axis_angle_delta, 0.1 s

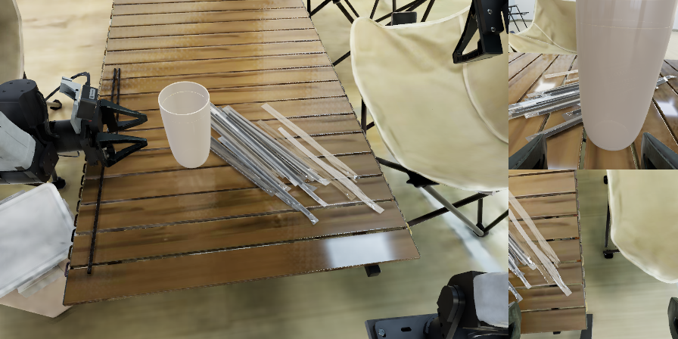R 270 -353 298, 45 1 -89, 0 -100 -2, 98. L 386 141 65, 10 -99 -3, -99 -10 6, 63. Camera -81 2 551, 59 -10 -80, -10 -99 5

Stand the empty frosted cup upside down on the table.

right position: 0.0 0.0 0.0
left position: -0.6 -1.4 -0.1; rotation: -0.06 -0.43 -0.90 4.4; gripper: 9.8
